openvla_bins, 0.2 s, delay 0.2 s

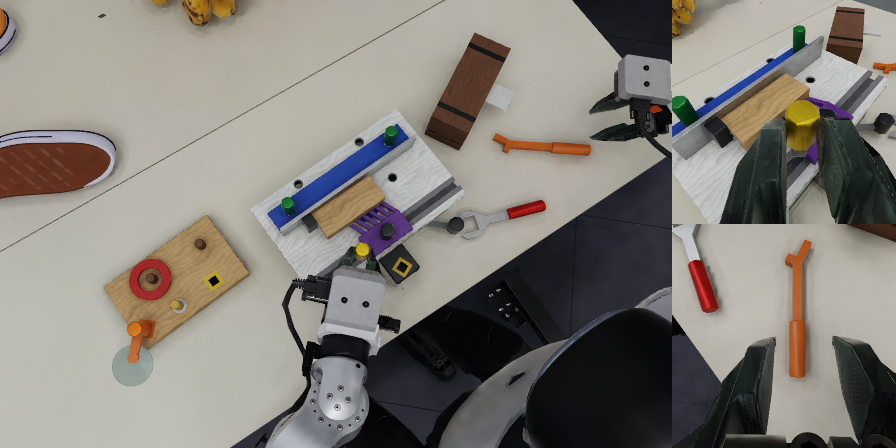R 346 -133 733, -57 16 81, 10 -96 26, 33. L 28 34 624, 17 -80 58, 98 19 -3, 15. Camera 771, 1 -25 -97

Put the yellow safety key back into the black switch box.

128 128 128 128 128 128 106 141 130 137 129 132 146 0
